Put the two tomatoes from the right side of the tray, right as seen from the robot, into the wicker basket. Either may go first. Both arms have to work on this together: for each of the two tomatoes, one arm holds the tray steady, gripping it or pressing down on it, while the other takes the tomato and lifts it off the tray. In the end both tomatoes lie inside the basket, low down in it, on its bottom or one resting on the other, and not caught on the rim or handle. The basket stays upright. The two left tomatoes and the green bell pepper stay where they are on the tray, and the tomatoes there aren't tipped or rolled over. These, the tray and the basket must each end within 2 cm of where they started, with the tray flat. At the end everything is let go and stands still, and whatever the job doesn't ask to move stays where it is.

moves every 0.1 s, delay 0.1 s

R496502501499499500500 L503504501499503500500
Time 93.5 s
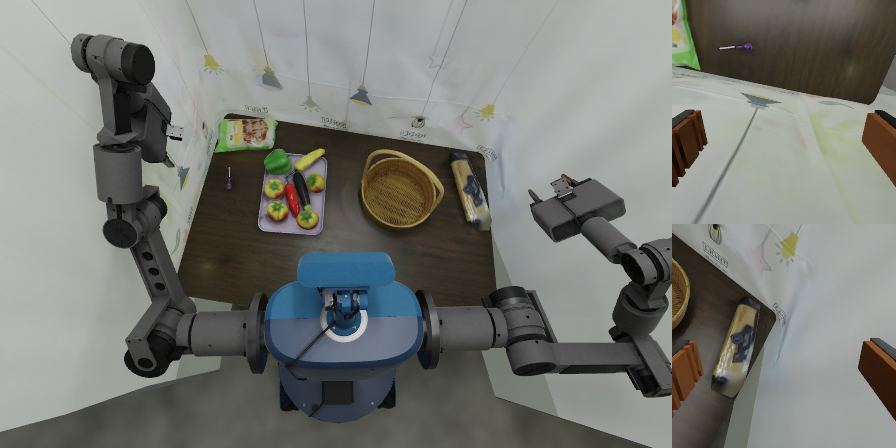C572 R622692336501563578585459532068 L402691356501600500505500400068

R491503502499498500500 L506510502497506499500
R484506502498497499500 L510517504496510499495
R479508503497496498500 L514522505495514499495
R473511504496494498500 L517530506494519498491
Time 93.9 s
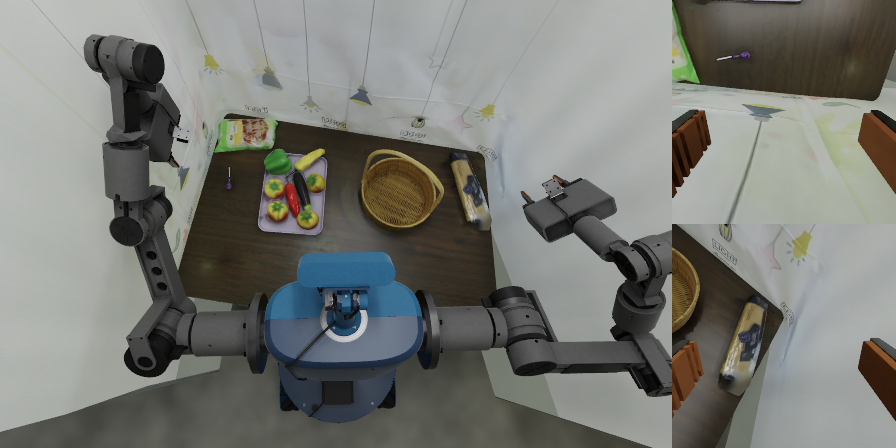C572 R617694336499566576584459537068 L405696357502600496491497400065

R468513504496493498500 L520537506494522498491
R462516505495492498500 L522543506493526497491
R457519505494491498500 L523548506493529495491
R454521505493490497500 L524550504494529495491
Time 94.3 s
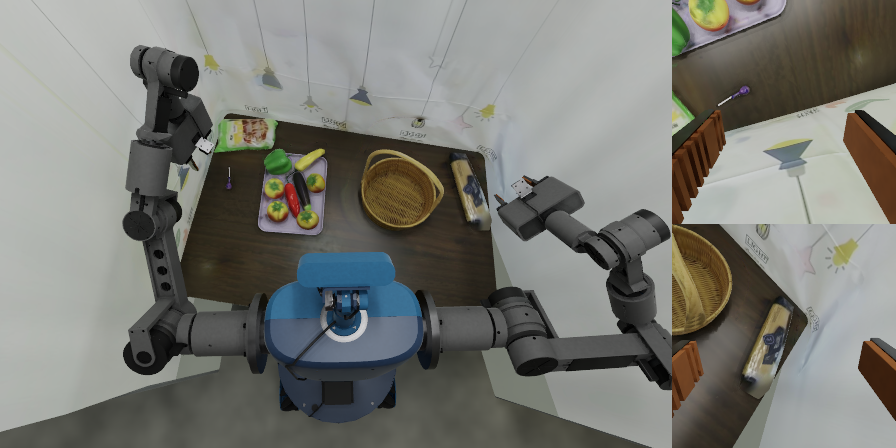C572 R602701338493571570578460548068 L414712361502599487454489412051

R452522505494490497500 L523551503494529495491
R451523504495490497500 L522552502495529494491
R452524503494490497500 L522553500496529494491
R454524503495490498500 L521553498496528494491
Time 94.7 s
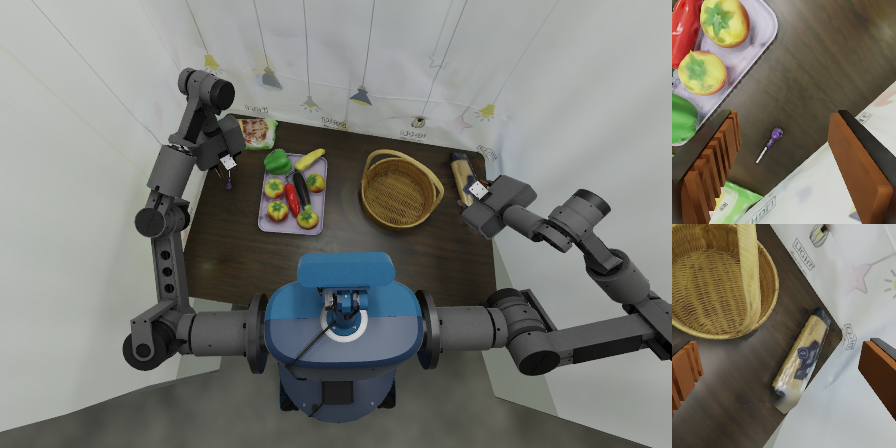C572 R582711339487578562568462563068 L424735363502598479418489443037

R455523503496490498500 L521553497497528494491
R461520502497491498500 L519549497498526494491
R465518502497493498500 L517545496499524494491
R472515501498494499500 L514537496499520495493
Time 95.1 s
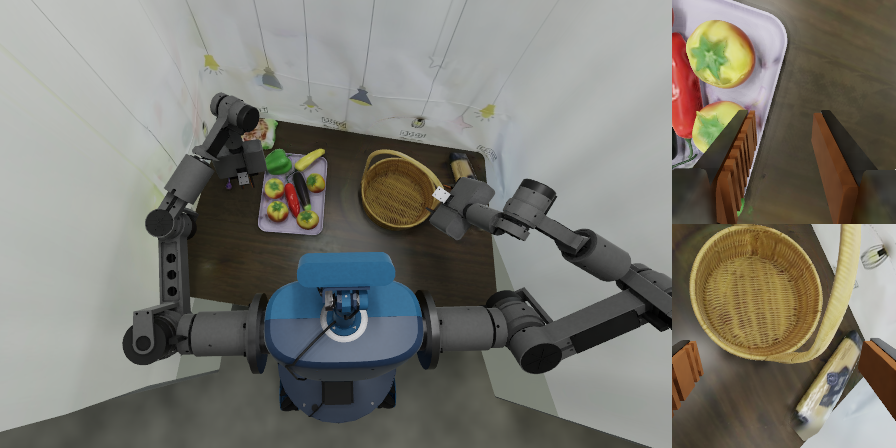C572 R564721340482582554557464574068 L433756362501597476401497483022

R477512501499494499500 L510530496499516495500
R483508501499497499500 L507522497499510497500
R487505500499498500500 L505515497499507498500
R493502501 L501507498500503499500
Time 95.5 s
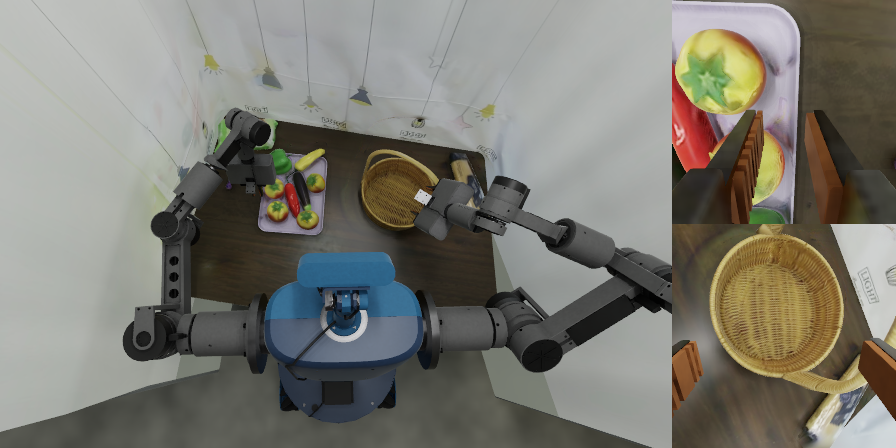C572 R555725340479584551552465578068 L438768361501597475400503507018

R498500501 L500503499
L500501499
L500501499
hold
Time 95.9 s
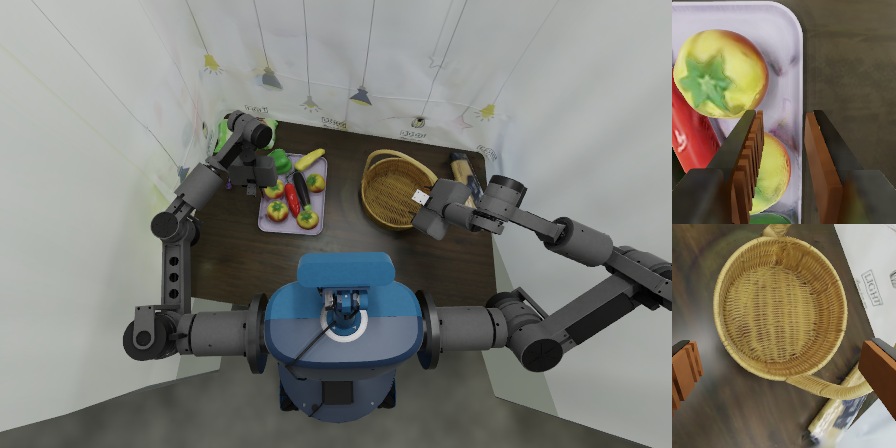C572 R555726340479584551552466578068 L438769361501597476400503507018

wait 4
R494503501500499500500 L499506499
R489506501499497500500 L498511499499500500500
R481510501498495500500 L496519499498500500500
R474513502498494500500 L496526499
R466518502498492500500 L495531499498499500500
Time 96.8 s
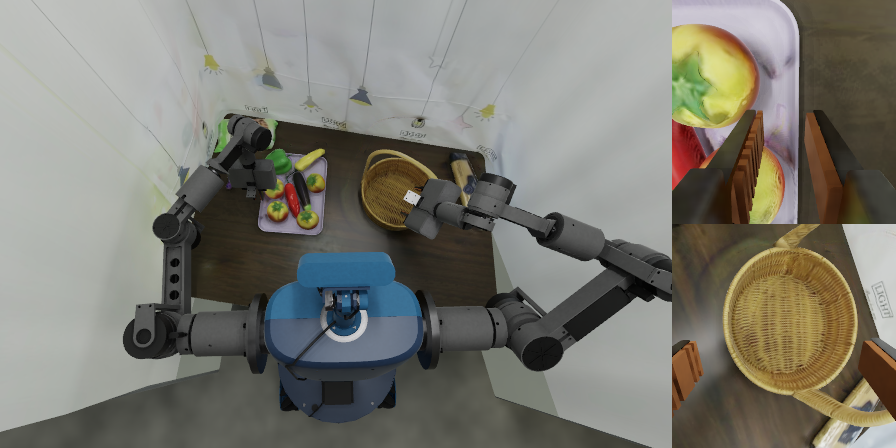C572 R547729341476585548547467582068 L437777360501596474400503507018

R459522502498490500500 L495534498
R452527502497488500500 L497529498
R448529503496488501500 L498523499499499499500
R446530502496488501500 L498516499
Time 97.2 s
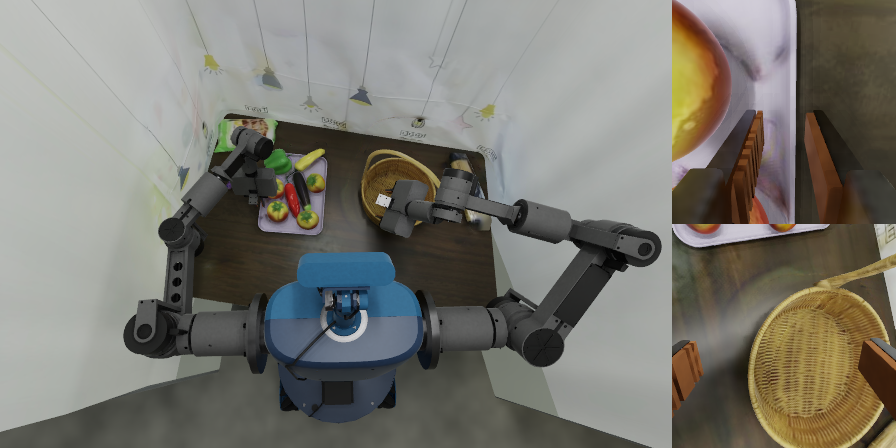C572 R529738342469586541534470589068 L435788360502596472400504506018

R446531502497487501500 L499512500
R446532501497487501500 L500506500500500500495
R447532501497487501500 L500501500500500500495
R449534501497487501500 L500500500500500500493
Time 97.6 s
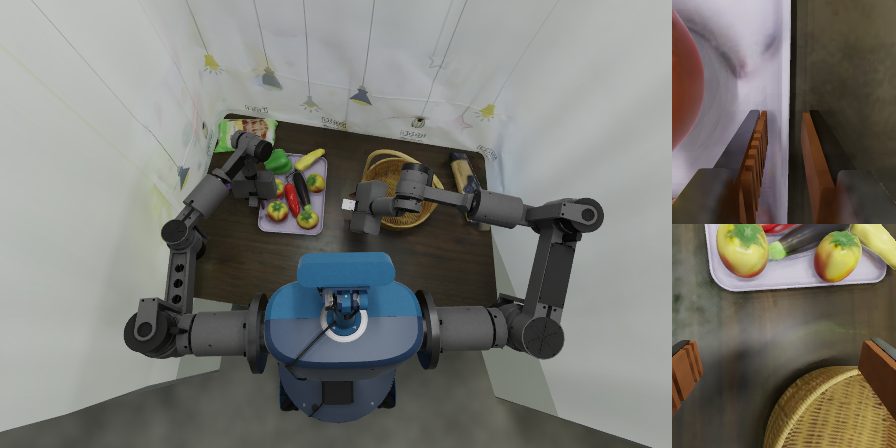C572 R506752343461587530517475595068 L434792360502596471400504505014

R450535502496488501500 L500500500500500500495
R456535501497488501500 L500500500500500500495
R463534500497489501500 L500500500500500500495
R473531501497491501500 L500500500500500500495
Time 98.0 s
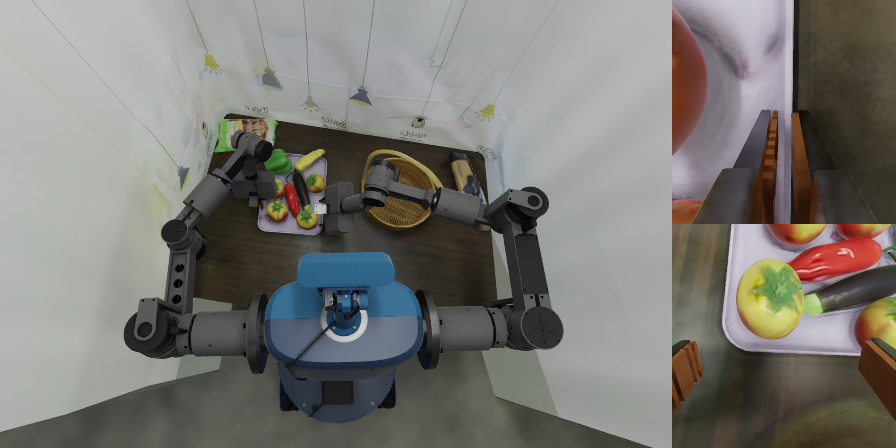C572 R484768345454587517496479598068 L435792360502596471400504506005

R481528501498493501500 L500500500500500500495
R489521501499495500500 L500500500500500500495
R494515500499496500500 L500500500500500500505
R498507500
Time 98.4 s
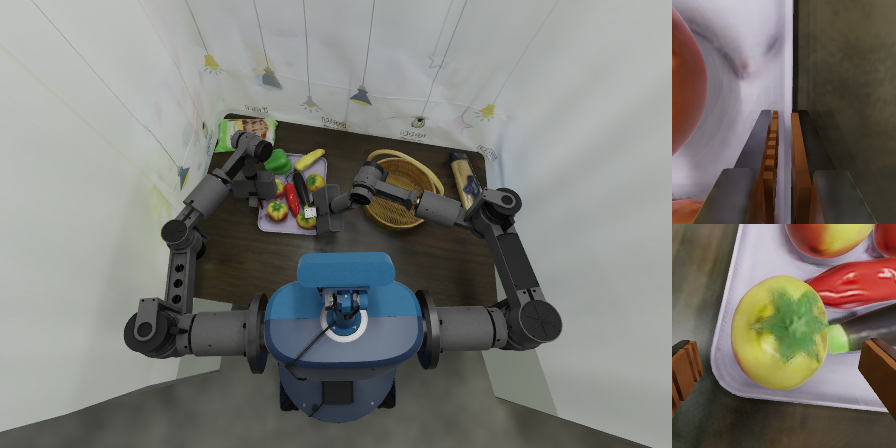C572 R479778346453587511487481597068 L435792360502596471400504506005

hold
hold
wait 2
R497505501
R495510501
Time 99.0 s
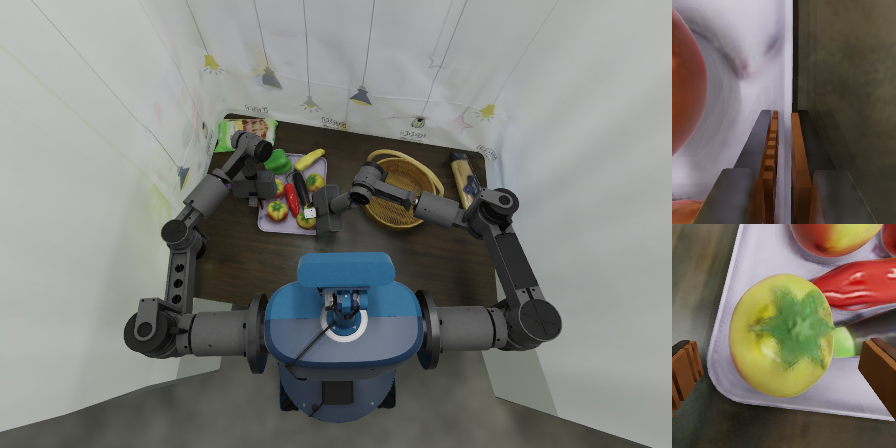C572 R478779346452587511487481597068 L435792360502596471400504506005

R495512501
R494513501
R495513501
R496511501
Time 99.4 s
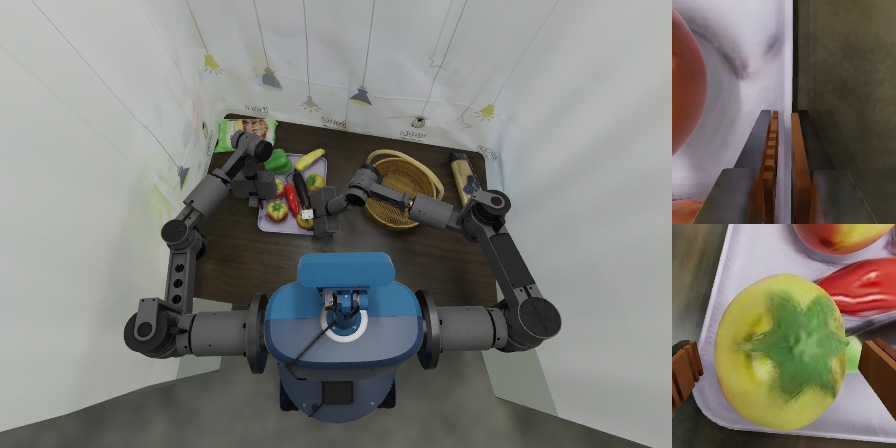C572 R476784346452587511487481597068 L435792360502596471400504506005

R496510501
R496510501
R498506501500500500495
R500502500500500500495
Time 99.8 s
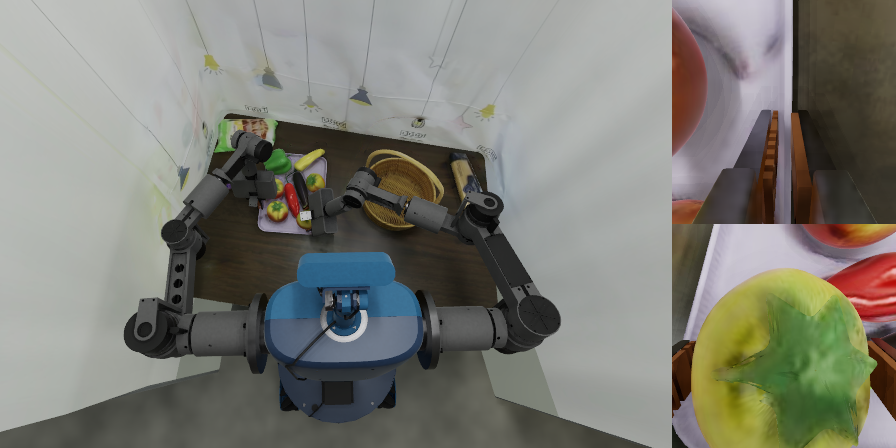C572 R475788347452587511487481597067 L435792360502596471400504506005

R500500500500500500491
R500500500500500500495
R500500500500500500491
R500500500500500500495
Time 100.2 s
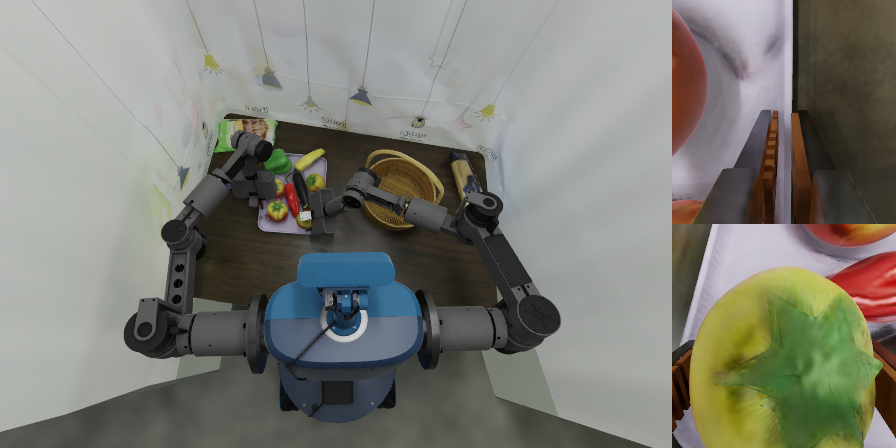C572 R475788347452587511487481597061 L435792360502596471400504506005

R500500500500500500491
R500500500500500500495
R501495499500503501491
R501489498500505501495
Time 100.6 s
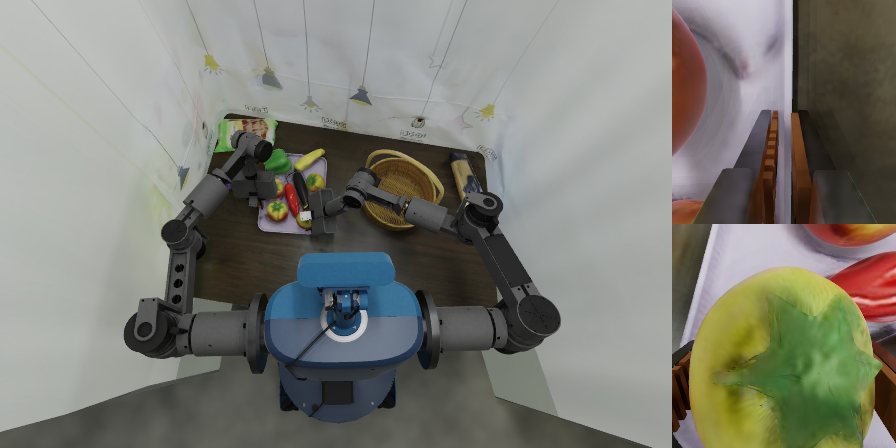C572 R475788346452587511488481598060 L435792360502596471400504506005

R507482499501507502495
R512477499502510503495
R523473504503512502505
R531470506503513502500
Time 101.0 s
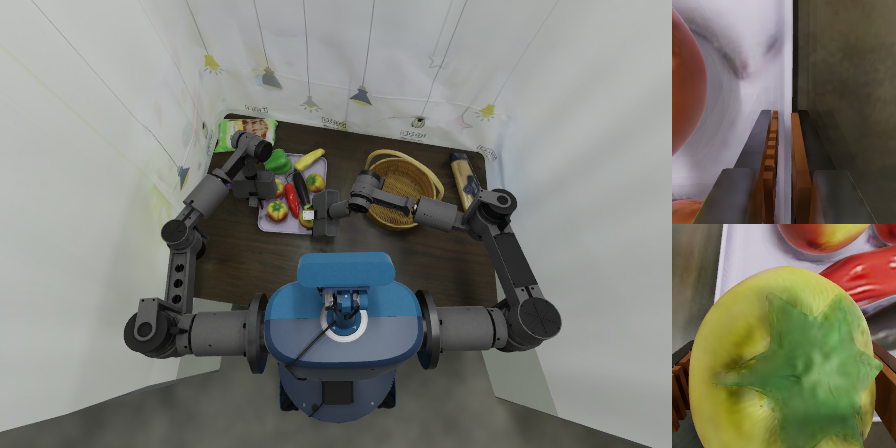C572 R479779345451585518502480598060 L435792360502596471400504506005

R542469511504514503500
R550469513505515503500
R554472517505515501500
R555475520505515500500
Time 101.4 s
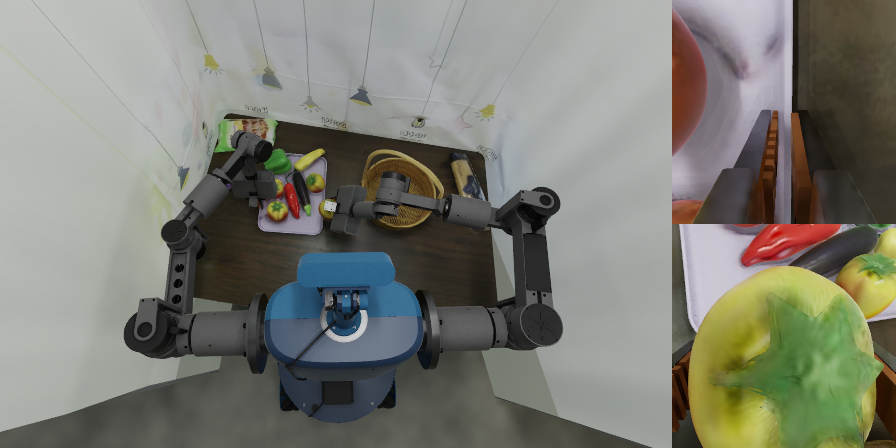C572 R497766350453582534525476594060 L435792360502596471400504506005

R557481523506515499500
R557486523507514498500
R551497523506513497500
R545506522506512496500
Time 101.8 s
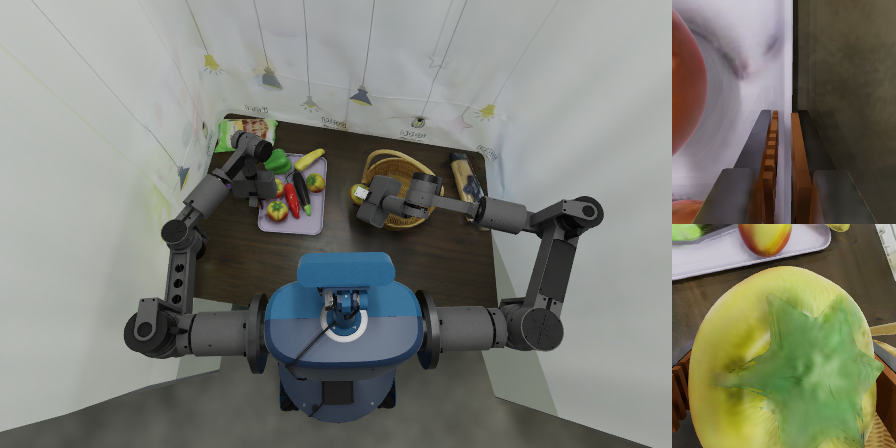C572 R521759360464579550544467583060 L435792360502596471400504506005

R541519522506511496500
R539529523505510495500
R539533523503508495500
R540533523502505496500
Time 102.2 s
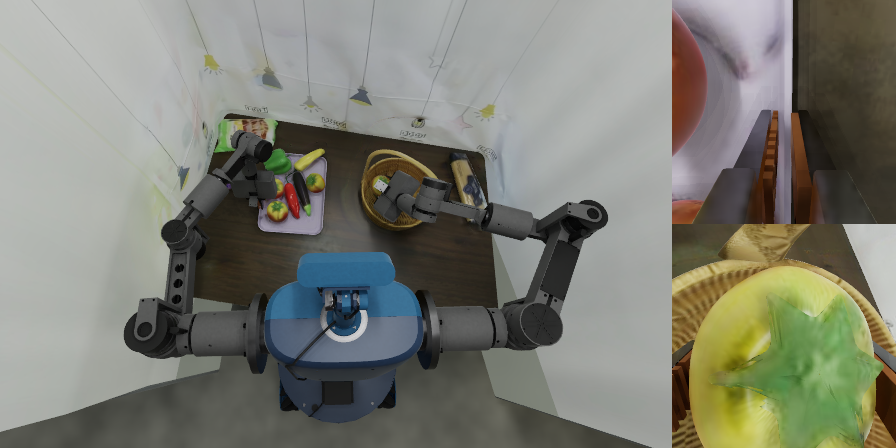C572 R538768370478576561554457572060 L435792360502596471400504506005

R536528520501504498500
R531524516500504498500
R523520512500503498500
R515517509
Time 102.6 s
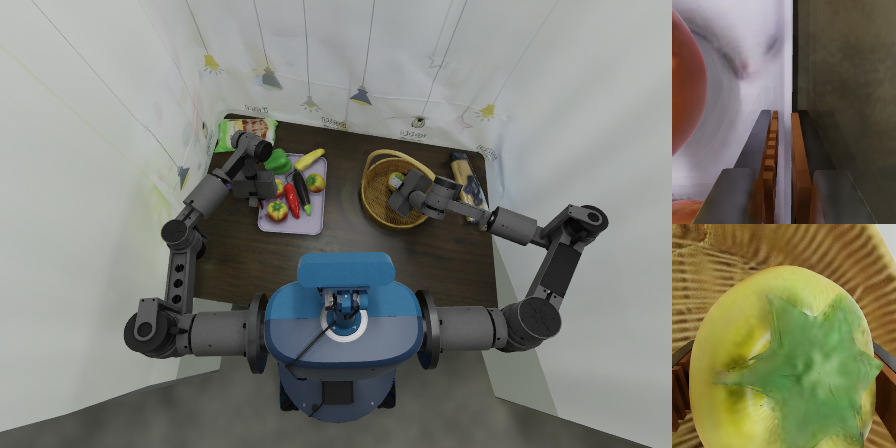C572 R552779378485576564557454568060 L435792360502596471400504506005

R507514506
R502511503
R500506501
hold
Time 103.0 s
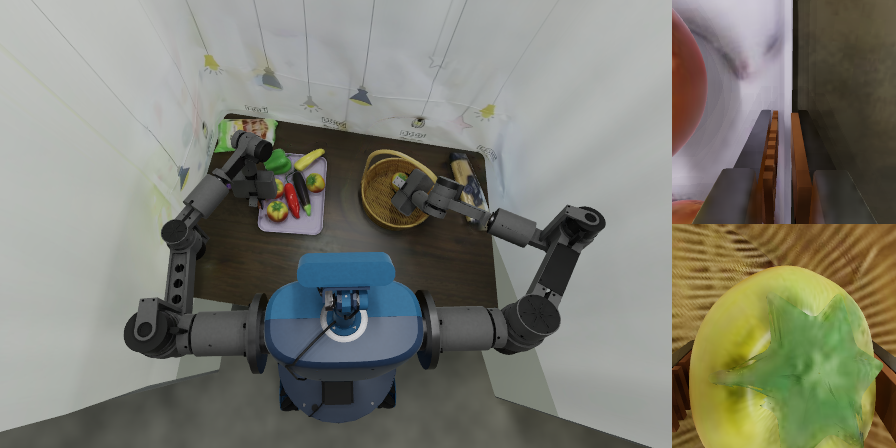C572 R556785381486576564557453568060 L435792360502596471400504506005

hold
hold
R500500500500501500514
R500501500500501500509
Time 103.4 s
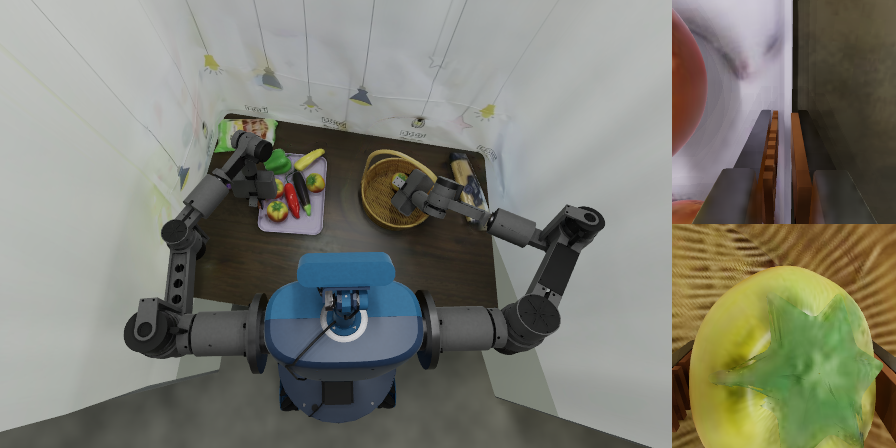C572 R555785381486576564557454567066 L435792360502596471400504506005

hold
hold
hold
hold
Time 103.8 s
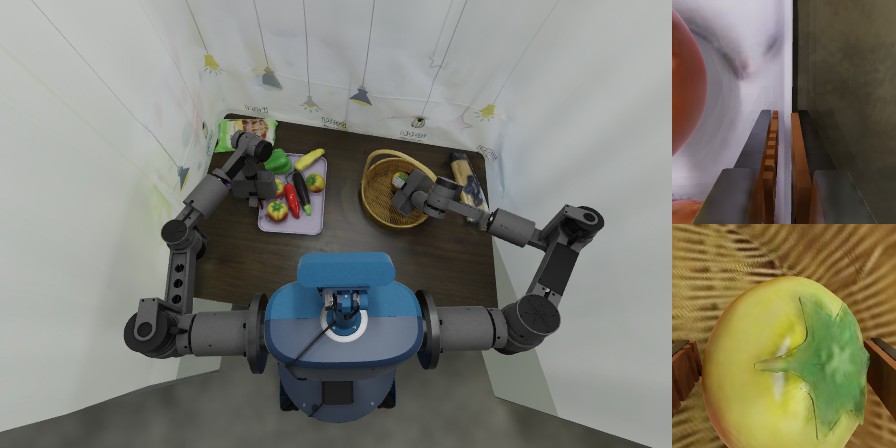C572 R555785381486576564557453567068 L435792360502596471400504506005

R501496497500501498500
R501491494499502496500
R496484490499503496500
R491479488500504495500
R478475486501504498500
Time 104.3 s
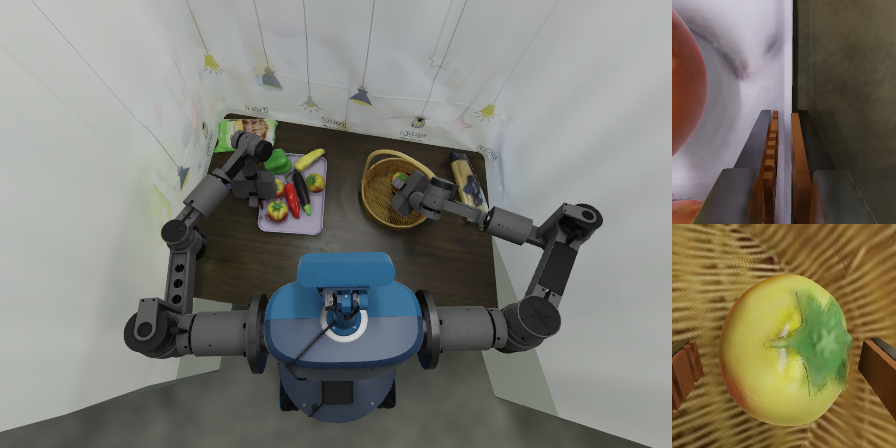C572 R555779377495577564558450565068 L435792360502596471400504506005

R467473484502505502500
R459469482502505508500
R453464481502505514500
R449470484503504517500
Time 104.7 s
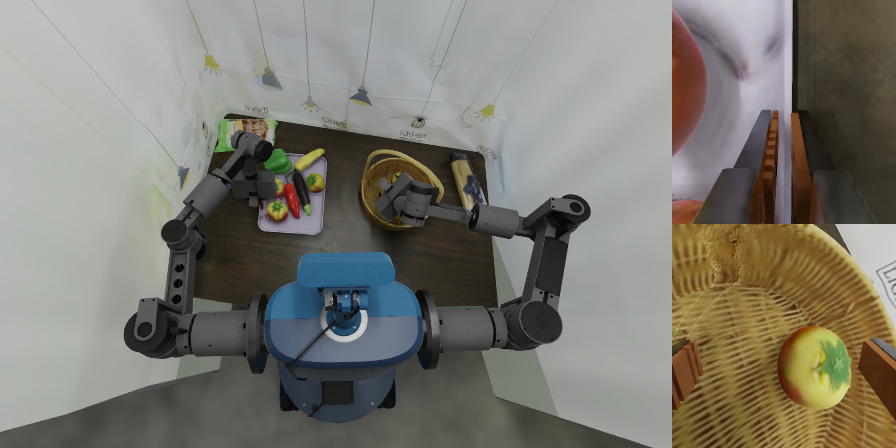C572 R540768370493575566567455559068 L435792360502596471400504506005

R445478487503504519500
R442487494504504520500
R441495501505505520500
R441504510505506520500
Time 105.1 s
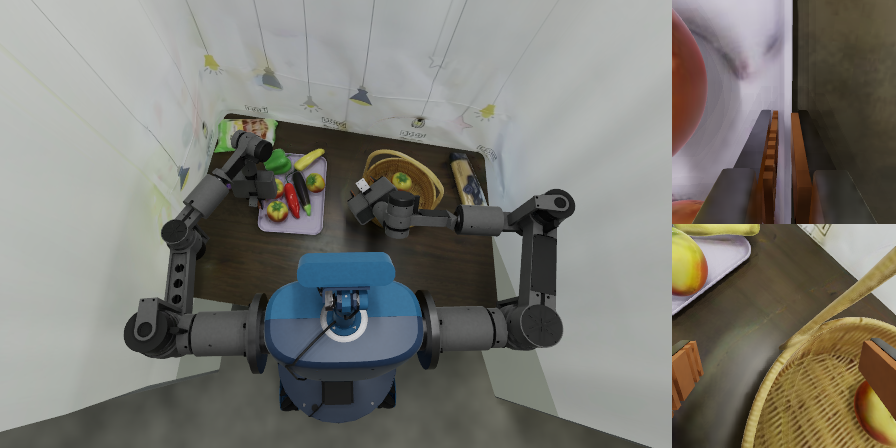C572 R513759367475565572584478549068 L435792360502596471400504506005

R440510518506506520500
R447517521506507519500
R454521521506507517500
R466523517505507515500
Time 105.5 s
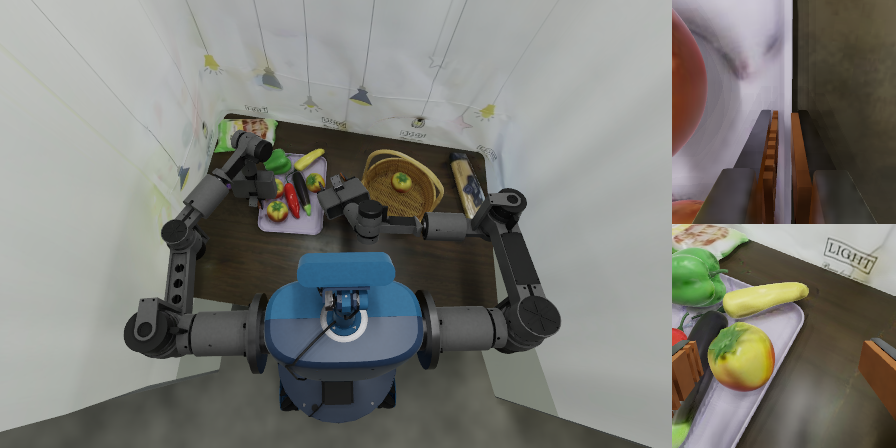C572 R491765376467549581593501537068 L435792360502596471400504506005

R475524513504507513500
R486520509503505509500
R492515503502503506500
R497508501501502503500
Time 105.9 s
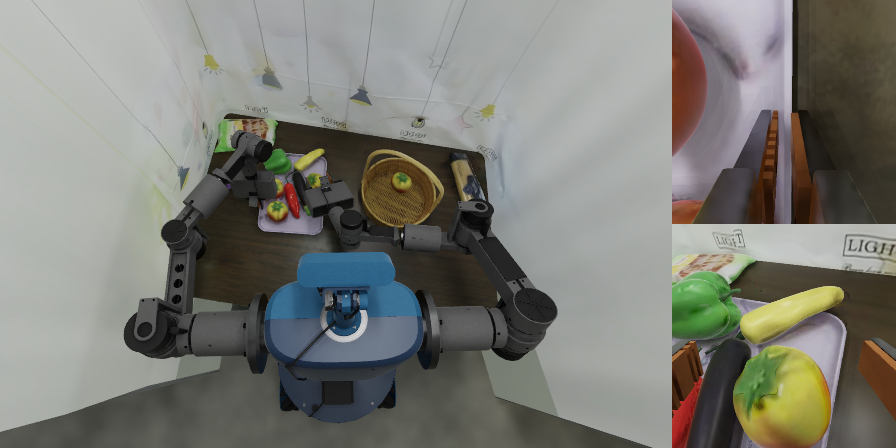C572 R484774381467540585594514530068 L435792360502596471400504506005

R498502499
hold
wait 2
R500504502
R499509504
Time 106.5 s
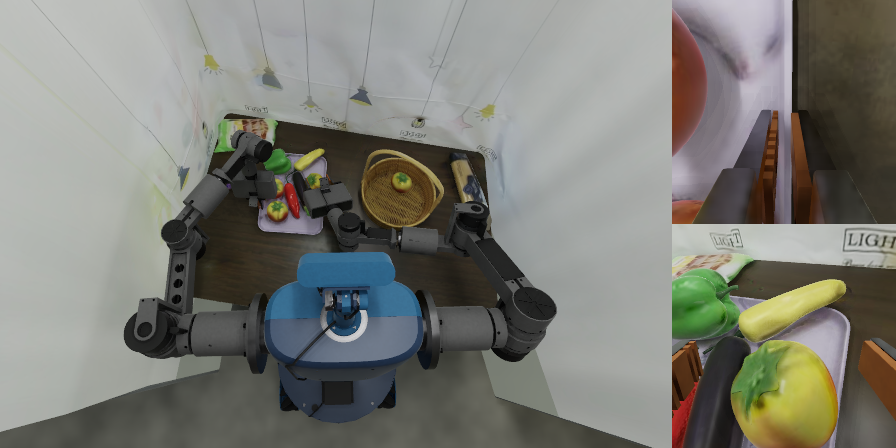C572 R483775381467540586594515530068 L435792360502596471400504506005

R498513504
R497514504
R497513503
R497511503
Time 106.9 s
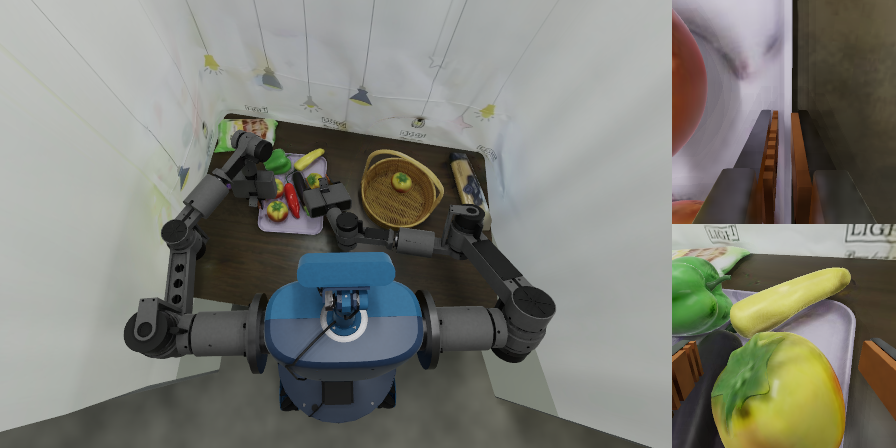C572 R483780383467540586594515529068 L435792360502596471400504506005

R497510503
R497509502
R498505501500500500495
R499502500500500500495
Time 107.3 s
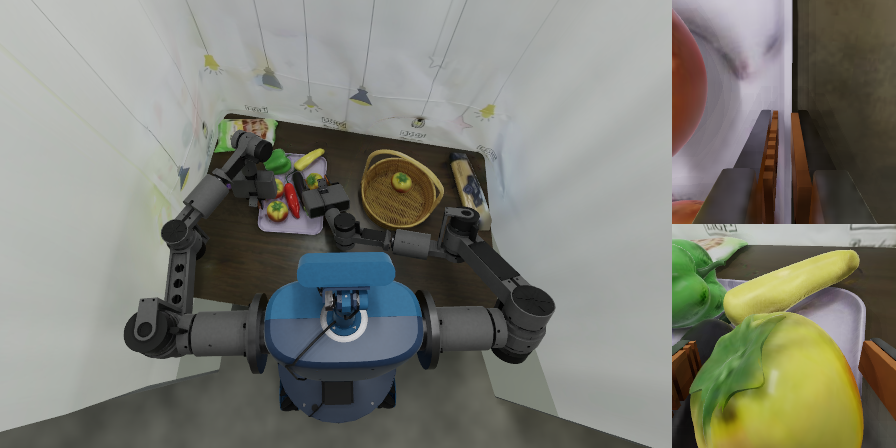C572 R481784384467540586594515529067 L435792360502596471400504506005

R500501500500500500491
R500500500500500500495
R500500500500500500491
R500500500500500500495
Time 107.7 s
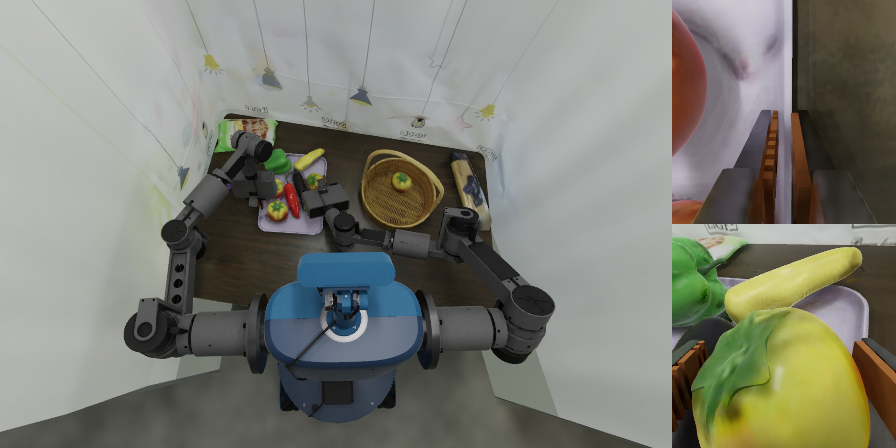C572 R481784384467540586594515530060 L435792360502596471400504506005

R500500500500500500491
R500500500500500500495
R502495500499501500491
R503490499498501500495
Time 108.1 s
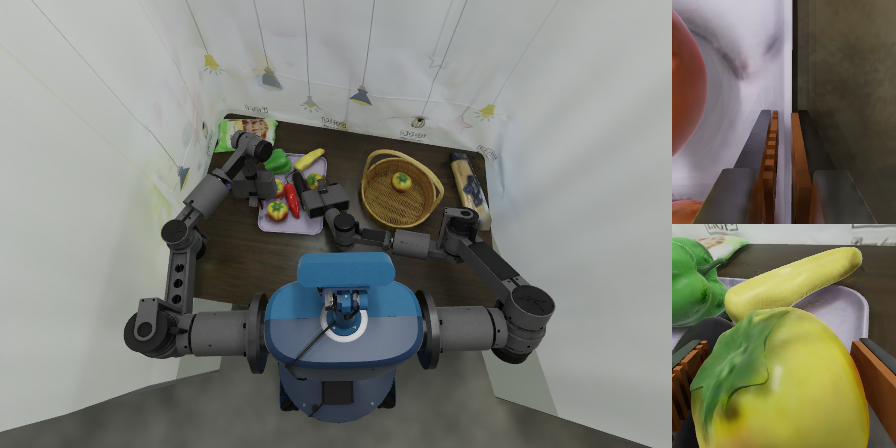C572 R481784383467540585594515529059 L435792360502596471400504506005

R507483496497501500495
R511478494495502499495
R519474490493503499505
R526472485493503499500
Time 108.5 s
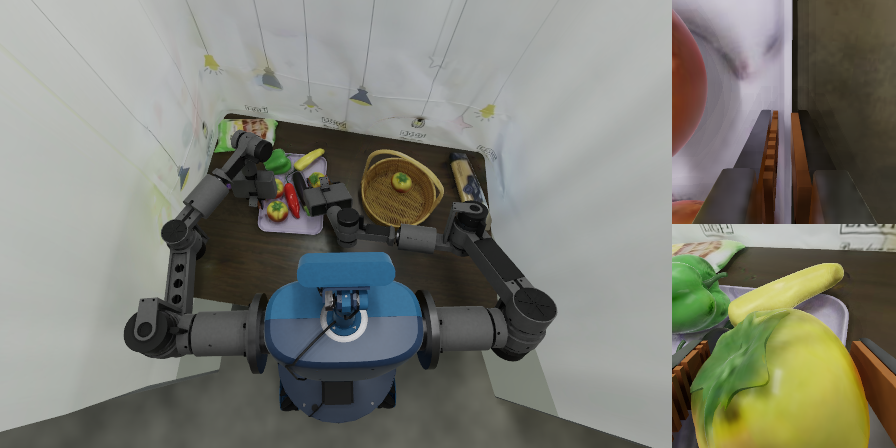C572 R486775380470548583595517525059 L435792360502596471400504506005

R535470479492503498500
R543471476491504498500
R548474476491504498500
R551477475491504497500
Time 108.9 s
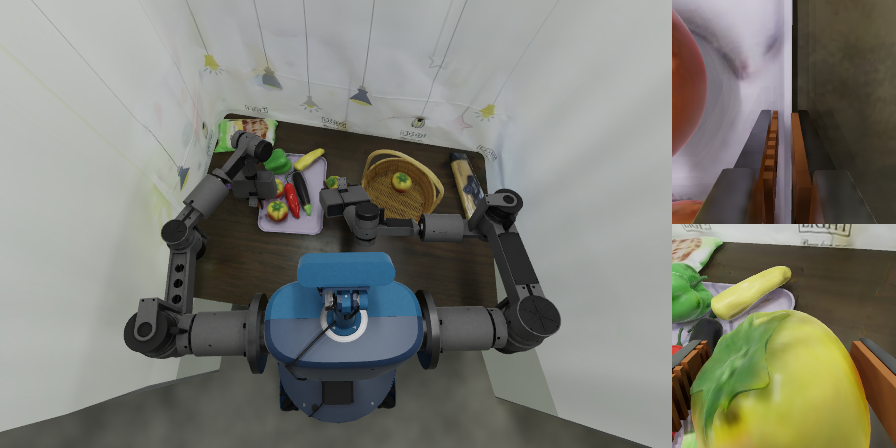C572 R504763369475559577597516518059 L435792360502596471400504506005

R551485481491505497500
R551492486491505498500
R549502491491505498500
R548510496491505498500
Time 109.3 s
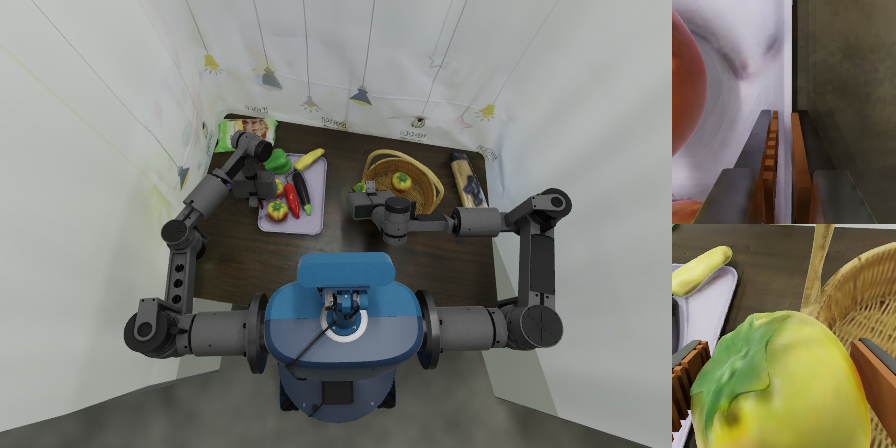C572 R525759363483570569599514509059 L435792360502596471400504506005

R545522499491505498500
R542531501490505499500
R532533500490504499500
R524533501492504499500
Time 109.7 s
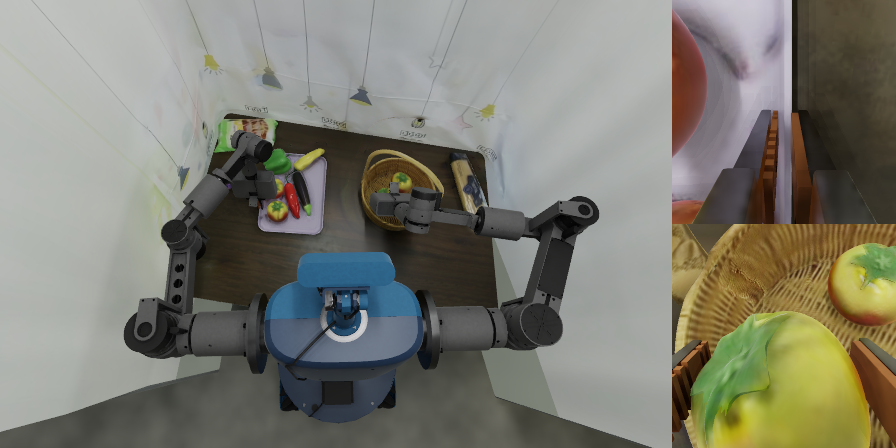C572 R541769363489579561599512502059 L435792360502596471400504506005

R514528500494502499500
R507523500495502499500
R503517500496502500500
R500512500
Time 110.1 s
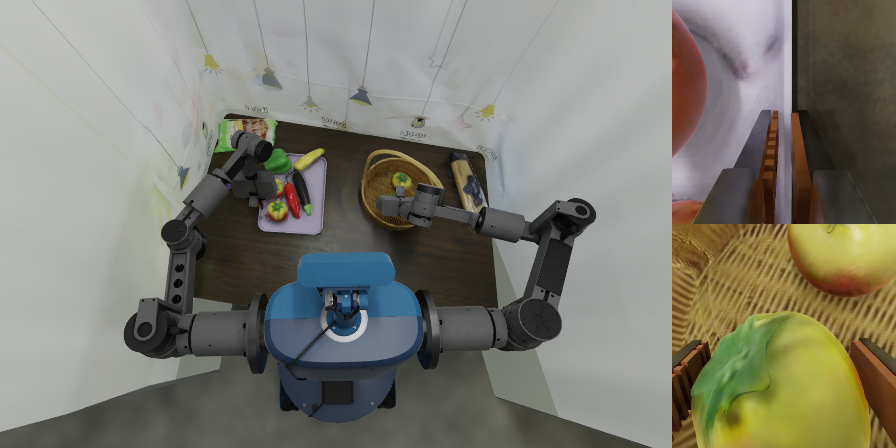C572 R547781363493584553599511497059 L435792360502596471400504506005

R500506500
hold
hold
hold
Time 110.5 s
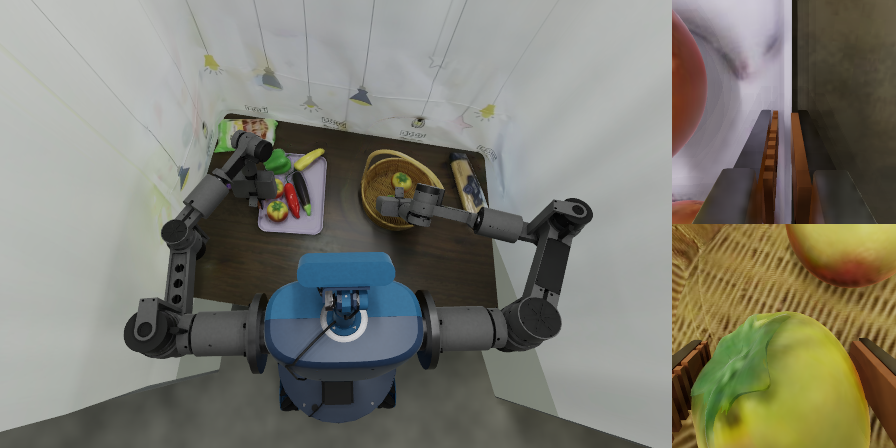C572 R547783363492585553599511496059 L435792360502596471400504506005

R499500500499500500514 L500500500500500500514
R500500500499500500510 L500500500500500500512
hold
hold
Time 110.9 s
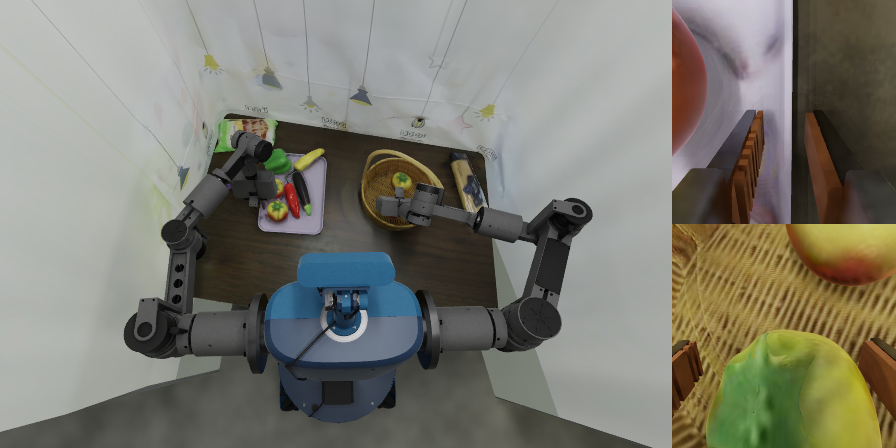C572 R547783363492585552599511496068 L435792360502596471400504505017

hold
hold
R500495497 L500496500
R500490494 L500491500
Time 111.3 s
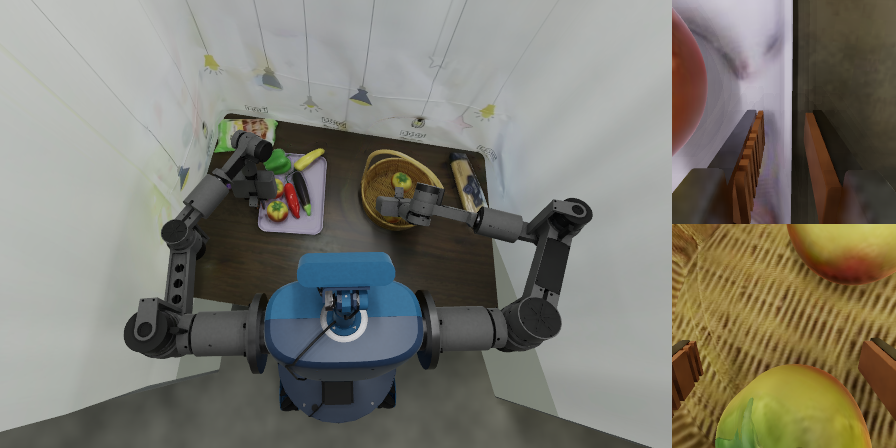C572 R546782362492585552599511497068 L435792360502596471400504505017

R502481489 L500486500
R502475485 L500482500
R498466481 L500475500
R495459477 L500470500499500501500
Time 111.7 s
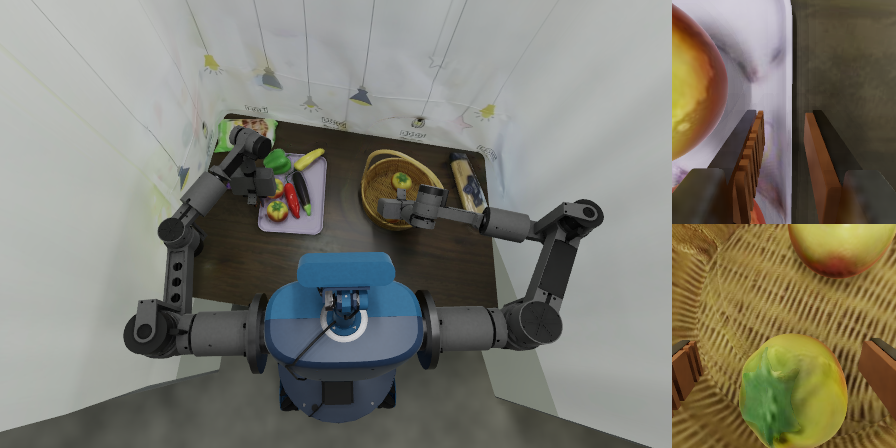C572 R547771356492585551599511496068 L435784360502596471400504506017

R491462479501499499500 L500471501
R488468482 L501475500
R489477487 L500482500
R492484492 L500487500
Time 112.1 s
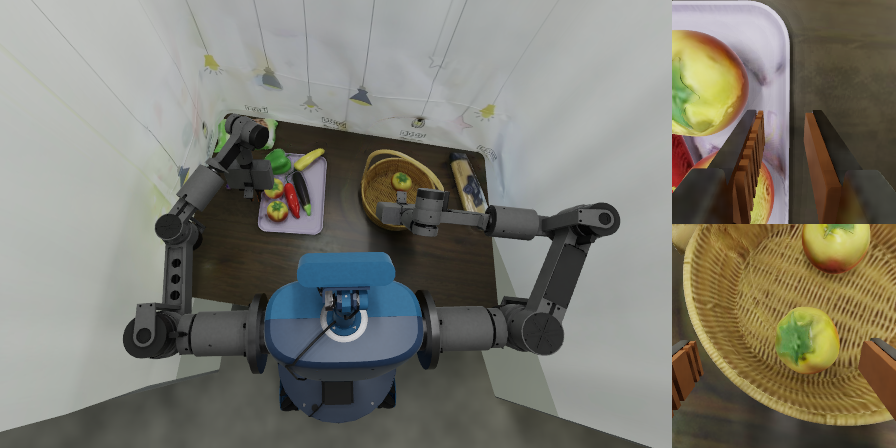C572 R543759348492585552599511497068 L434774360501596471400503505017

R496492496 L500493500
R499498499
hold
hold
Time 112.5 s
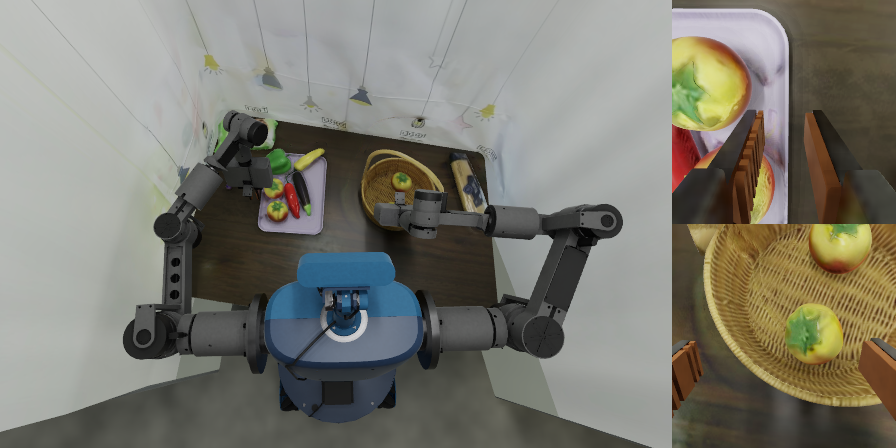C572 R542756347492585552599510498068 L434771360501596471400503505017

hold
hold
hold
hold
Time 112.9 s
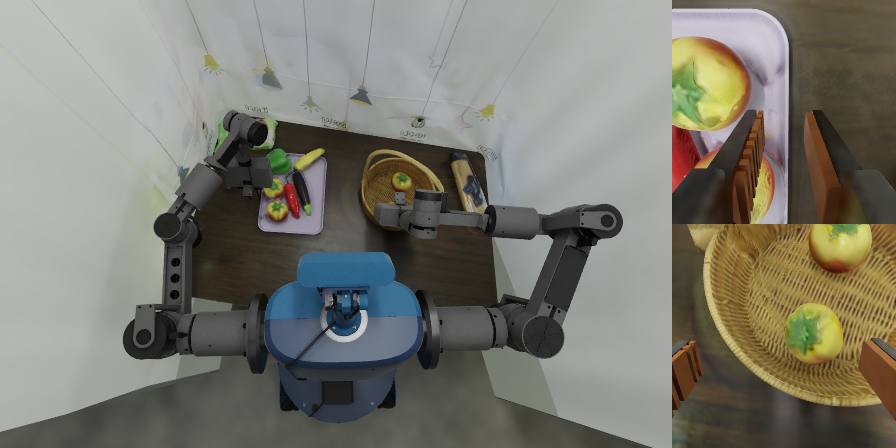C572 R542756347492585552599510498068 L434771360501596471400503505017

hold
hold
hold
hold
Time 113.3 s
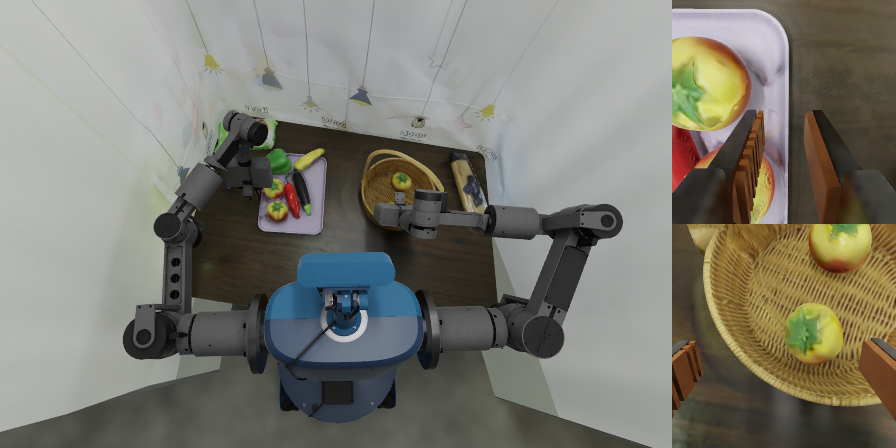C572 R542756347492585552599510498068 L434771360501596471400503505017

hold
hold
hold
hold
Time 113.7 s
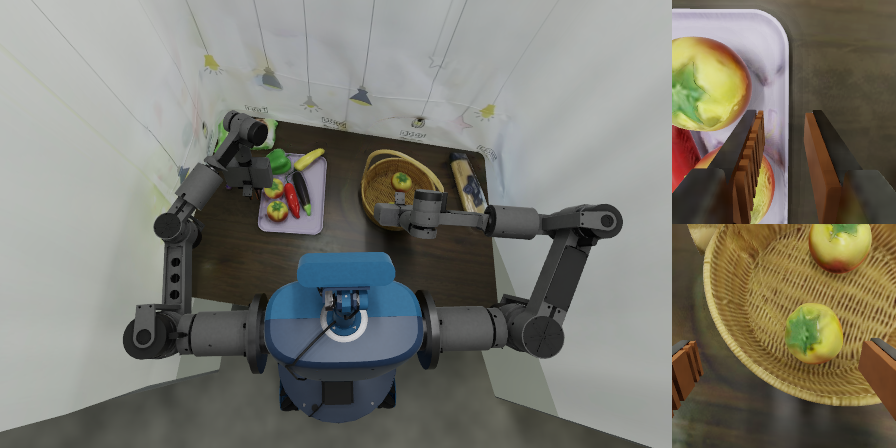C572 R542756347492585552599510498068 L434771360501596471400503505017

done
